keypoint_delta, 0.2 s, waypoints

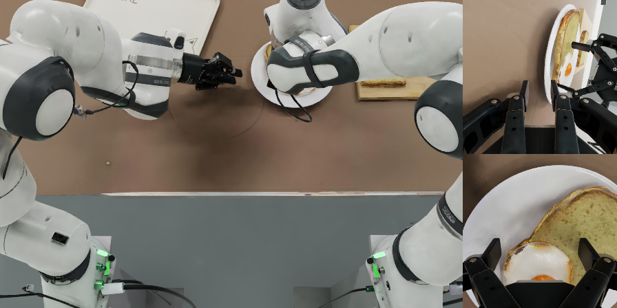R 122 1031 687, -5 99 14, 40 -12 91, 87. L 2 1019 665, 85 50 16, 50 -86 9, 31. Camera 1063, -1 92 40, 100 1 0

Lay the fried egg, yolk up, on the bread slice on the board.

R509509495499501495499500505 L501498500496507499500499499
